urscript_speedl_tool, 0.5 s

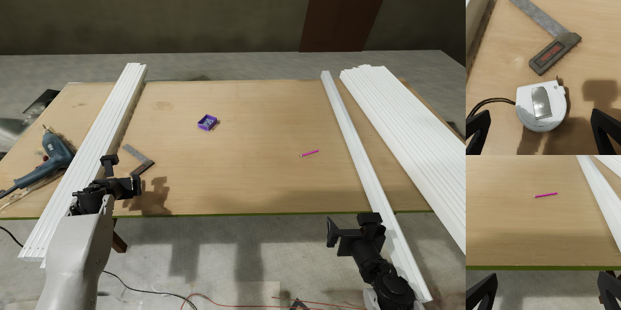R 310 601 290, 1 34 94, 100 -3 1, 89. L -366 637 444, -9 67 73, 99 0 13, 89. Base. Camera 714, 0 75 67, 100 1 0

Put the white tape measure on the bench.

speedl(in_tool([0.000, 0.000, 0.000, 0.00, 0.00, 0.00]), a=5) # right
rq_move(2) # right
speedl(in_tool([-0.026, 0.004, 0.060, 0.06, -0.01, -0.06]), a=5) # left
rq_move(3) # left
set_base([0.000, 0.000, 0.000])
